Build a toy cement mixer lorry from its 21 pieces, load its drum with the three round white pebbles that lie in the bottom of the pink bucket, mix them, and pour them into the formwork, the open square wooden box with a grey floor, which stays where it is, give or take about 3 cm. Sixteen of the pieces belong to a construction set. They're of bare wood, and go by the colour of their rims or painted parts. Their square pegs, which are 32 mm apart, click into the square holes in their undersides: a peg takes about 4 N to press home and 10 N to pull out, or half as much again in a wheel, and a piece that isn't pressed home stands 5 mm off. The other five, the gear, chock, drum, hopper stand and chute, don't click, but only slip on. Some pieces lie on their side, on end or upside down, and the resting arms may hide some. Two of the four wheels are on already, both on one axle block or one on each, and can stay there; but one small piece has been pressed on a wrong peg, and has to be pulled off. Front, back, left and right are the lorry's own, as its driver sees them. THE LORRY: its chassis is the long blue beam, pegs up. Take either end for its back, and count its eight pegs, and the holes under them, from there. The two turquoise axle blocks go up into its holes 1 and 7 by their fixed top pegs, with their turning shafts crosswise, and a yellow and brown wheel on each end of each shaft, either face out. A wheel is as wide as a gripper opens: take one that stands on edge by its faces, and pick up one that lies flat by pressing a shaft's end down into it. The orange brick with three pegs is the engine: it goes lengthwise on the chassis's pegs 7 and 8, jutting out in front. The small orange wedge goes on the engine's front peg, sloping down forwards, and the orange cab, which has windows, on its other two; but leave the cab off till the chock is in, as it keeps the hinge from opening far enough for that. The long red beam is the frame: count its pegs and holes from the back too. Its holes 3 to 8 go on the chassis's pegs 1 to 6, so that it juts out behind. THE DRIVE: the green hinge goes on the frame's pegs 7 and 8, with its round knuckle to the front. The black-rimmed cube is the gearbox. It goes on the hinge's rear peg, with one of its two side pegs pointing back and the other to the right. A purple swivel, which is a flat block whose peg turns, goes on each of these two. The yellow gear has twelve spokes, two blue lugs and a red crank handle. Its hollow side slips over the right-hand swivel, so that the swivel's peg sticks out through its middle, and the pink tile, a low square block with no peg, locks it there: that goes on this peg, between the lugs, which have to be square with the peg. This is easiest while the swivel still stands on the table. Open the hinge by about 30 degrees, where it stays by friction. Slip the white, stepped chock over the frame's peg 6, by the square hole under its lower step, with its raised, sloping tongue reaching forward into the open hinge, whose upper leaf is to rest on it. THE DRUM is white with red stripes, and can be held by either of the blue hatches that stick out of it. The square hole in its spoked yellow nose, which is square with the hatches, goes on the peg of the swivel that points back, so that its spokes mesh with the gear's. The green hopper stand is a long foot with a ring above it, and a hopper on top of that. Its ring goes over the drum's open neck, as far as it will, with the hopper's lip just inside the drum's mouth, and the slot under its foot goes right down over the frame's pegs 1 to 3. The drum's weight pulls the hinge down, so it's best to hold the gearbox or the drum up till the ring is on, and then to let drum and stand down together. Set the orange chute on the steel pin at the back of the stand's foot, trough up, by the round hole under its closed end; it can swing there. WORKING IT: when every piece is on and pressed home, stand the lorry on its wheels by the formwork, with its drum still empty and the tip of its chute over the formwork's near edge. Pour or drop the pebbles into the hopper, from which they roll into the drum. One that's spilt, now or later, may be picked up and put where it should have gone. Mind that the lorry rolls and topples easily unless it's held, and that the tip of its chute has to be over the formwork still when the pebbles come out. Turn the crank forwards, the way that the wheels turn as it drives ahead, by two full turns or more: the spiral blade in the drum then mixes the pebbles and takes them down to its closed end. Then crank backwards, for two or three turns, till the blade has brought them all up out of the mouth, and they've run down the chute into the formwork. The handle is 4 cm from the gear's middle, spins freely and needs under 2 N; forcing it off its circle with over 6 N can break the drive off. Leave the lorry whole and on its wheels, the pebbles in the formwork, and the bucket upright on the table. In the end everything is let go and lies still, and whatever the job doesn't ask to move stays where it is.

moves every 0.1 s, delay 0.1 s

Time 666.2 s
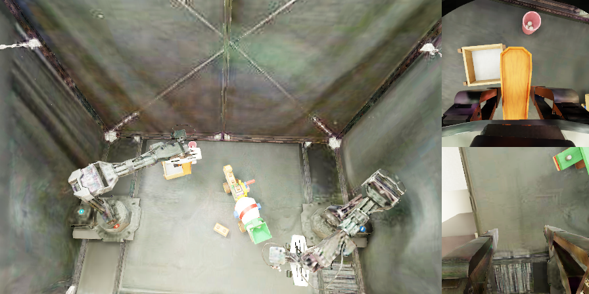C564 R564755261476597496504505600051 L468779363499598518402502480042

R516508499496487499500 L526499465499497503490
R516509499496487499500 L525498464500497502490
R516510498496487499500 L523499462500498503490
R515509498495487499500 L522498462500498503490
R510510499497491499500 L520498462501498503490
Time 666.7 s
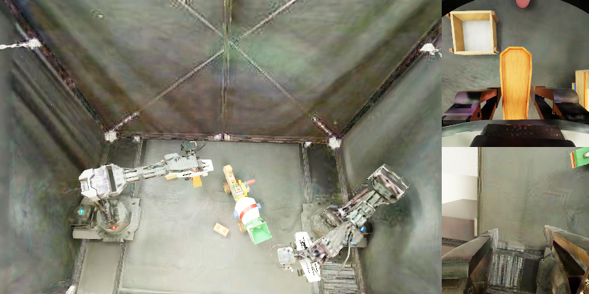C564 R571754260476596483483513598051 L479779348494598516404499474042

R504510500499497498500 L518498461501498503490
R501510499 L517498460501497503490
R500510499501499497500 L515498459502497503490
R500510499501499497500 L513498458503498502490
R500510500501500497500 L512498457503498502490
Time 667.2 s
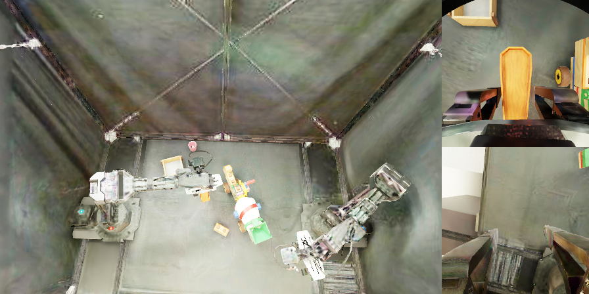C564 R572755260476595480479515597051 L487779331490598518406496467042

R500509499 L510498457503498502490
R500506499 L508498458503497502490
R500503499 L507498457503497502490
L504498457503498502490
L502498457504498502490
